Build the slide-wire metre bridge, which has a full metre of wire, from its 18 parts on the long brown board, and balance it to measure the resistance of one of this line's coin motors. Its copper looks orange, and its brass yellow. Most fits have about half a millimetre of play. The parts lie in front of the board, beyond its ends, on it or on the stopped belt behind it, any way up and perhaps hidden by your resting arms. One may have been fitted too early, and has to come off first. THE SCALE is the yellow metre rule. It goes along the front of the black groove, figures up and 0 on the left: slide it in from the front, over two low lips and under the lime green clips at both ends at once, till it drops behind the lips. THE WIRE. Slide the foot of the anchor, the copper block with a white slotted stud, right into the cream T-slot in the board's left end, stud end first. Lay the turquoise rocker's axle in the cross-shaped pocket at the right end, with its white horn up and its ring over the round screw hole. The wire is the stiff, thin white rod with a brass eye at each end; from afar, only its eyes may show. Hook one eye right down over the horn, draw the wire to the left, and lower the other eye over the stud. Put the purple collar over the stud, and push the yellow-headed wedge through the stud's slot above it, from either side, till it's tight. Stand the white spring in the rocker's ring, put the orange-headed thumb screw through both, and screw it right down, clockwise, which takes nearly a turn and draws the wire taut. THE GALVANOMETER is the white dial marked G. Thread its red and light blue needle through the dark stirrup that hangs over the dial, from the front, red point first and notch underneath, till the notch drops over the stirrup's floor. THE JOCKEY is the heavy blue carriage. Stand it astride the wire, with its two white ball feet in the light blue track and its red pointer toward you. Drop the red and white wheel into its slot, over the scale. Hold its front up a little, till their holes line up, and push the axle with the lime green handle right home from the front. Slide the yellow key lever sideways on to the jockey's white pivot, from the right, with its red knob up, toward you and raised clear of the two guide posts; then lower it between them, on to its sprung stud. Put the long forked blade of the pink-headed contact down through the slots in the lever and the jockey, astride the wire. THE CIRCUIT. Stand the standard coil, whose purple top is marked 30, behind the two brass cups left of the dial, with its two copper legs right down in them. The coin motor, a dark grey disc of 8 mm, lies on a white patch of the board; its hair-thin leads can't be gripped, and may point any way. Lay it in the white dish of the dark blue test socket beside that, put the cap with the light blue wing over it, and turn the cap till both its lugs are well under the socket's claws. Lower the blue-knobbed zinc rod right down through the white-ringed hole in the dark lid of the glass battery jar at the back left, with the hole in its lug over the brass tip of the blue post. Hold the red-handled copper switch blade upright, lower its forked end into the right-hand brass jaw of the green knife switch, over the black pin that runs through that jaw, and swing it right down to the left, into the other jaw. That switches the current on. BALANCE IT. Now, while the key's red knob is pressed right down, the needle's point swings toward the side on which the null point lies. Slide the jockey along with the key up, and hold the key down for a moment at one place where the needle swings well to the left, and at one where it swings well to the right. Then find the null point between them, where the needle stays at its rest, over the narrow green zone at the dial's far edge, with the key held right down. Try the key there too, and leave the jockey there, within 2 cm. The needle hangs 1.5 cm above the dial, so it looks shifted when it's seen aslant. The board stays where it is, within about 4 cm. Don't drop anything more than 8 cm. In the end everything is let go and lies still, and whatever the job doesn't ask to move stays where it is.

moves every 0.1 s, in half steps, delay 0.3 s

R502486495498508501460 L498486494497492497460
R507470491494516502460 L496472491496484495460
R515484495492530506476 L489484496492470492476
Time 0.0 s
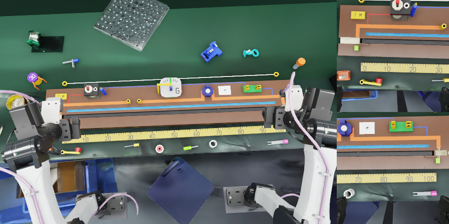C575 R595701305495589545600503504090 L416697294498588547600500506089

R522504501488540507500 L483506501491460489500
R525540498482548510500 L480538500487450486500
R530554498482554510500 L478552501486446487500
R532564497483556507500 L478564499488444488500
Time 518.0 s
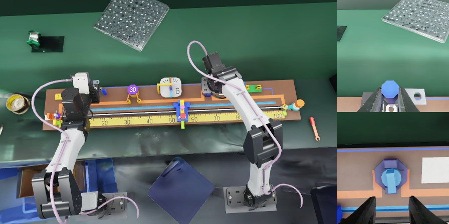C575 R548748346499597525600500502032 L422728345499546589600499501013

L501526493494500501490
L501526493494500501490
L502522495494500501490
L501516497
L502512499
L499510498
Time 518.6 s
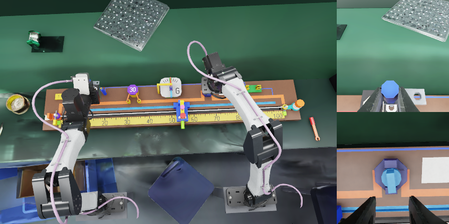C575 R548748346499597525600500502032 L421730344499547588600499502013

L499506498
L500504500
hold
hold
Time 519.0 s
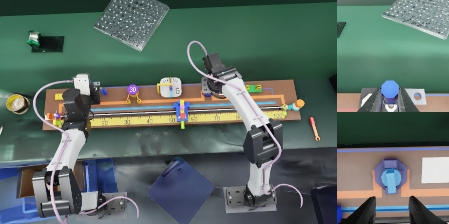C575 R548748346499597525600500502032 L422731344499548588600499502013

hold
L499504498
L499508498
L499510498499498498490
L500512500
L499508503
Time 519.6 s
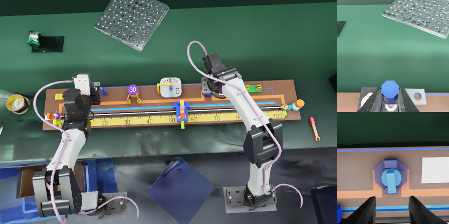C575 R548748346499597525600500502032 L422731344499549587600499502013

L499510503
L500510500
L500512500
L502508499
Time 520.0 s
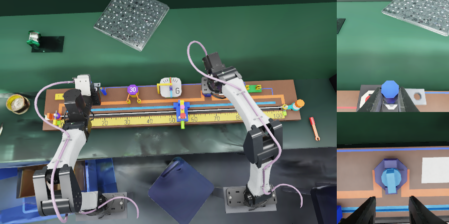C575 R548748346499597525600500502032 L421733344499549587600499502013

L502508499
L502504499
hold
hold
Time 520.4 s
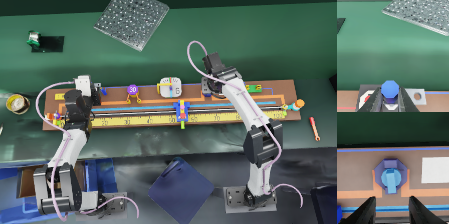C575 R548748346499597525600500502032 L421734344498549587600499502013

hold
hold
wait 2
L500512500
L500518500
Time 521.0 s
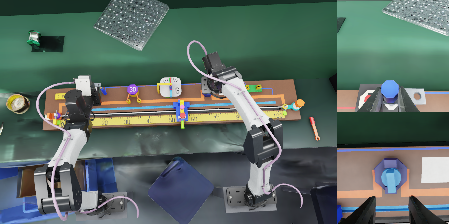C575 R548748346499597525600500502032 L421735344498549587600499503013

L500522500
L500514500
L499512498
L499514498
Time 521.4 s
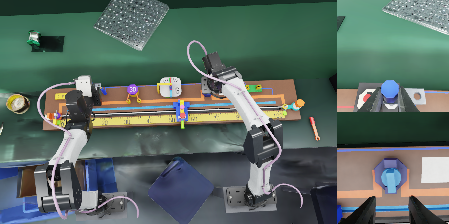C575 R548748346499597525600500502032 L421736344498549587600499503013

L500518500
L500520500
L500514500
L499506498
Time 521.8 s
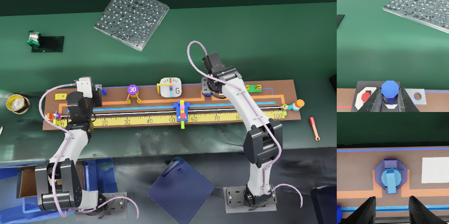C575 R548748346499597525600500502032 L421739344498548587600499503013

hold
hold
hold
L499504498
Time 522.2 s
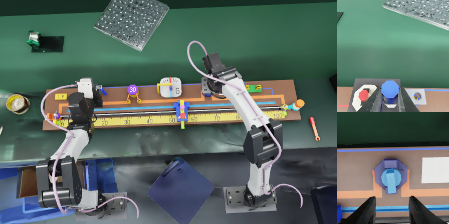C575 R548748346499597525600500502032 L421741344498549587600499503013

L499508498
L500510500
L500512500
L500514500
L500514500
L500514500
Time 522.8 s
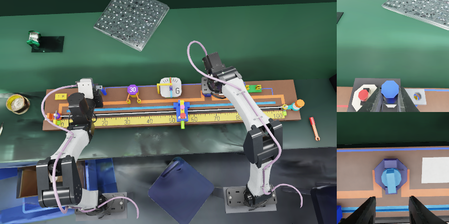C575 R548748346499597525600500502032 L421741344498548588600499503013

L500514500
L500510500
L499506498
L499504498
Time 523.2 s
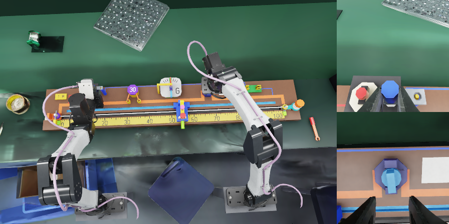C575 R548748346499597525600500502032 L421743344498549587600499503013

hold
hold
hold
hold
